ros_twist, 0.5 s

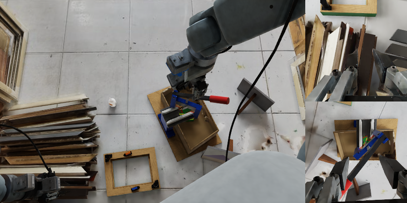R 370 -260 324, -3 4 -100, 100 -8 -3, 50. L 341 227 119, -17 -47 -86, -94 33 0, 23. Camera 105 27 1190, 32 -18 -93, -50 -87 0

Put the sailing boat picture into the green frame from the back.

right_twist: {linear: {x: 0.022, y: -0.130, z: 0.041}, angular: {x: -0.03, y: 0.01, z: 0.19}}
right_gripper: {position: 0.050}
left_twist: {linear: {x: -0.002, y: 0.000, z: -0.001}, angular: {x: 0.00, y: 0.00, z: 0.00}}
left_gripper: {position: 0.022}
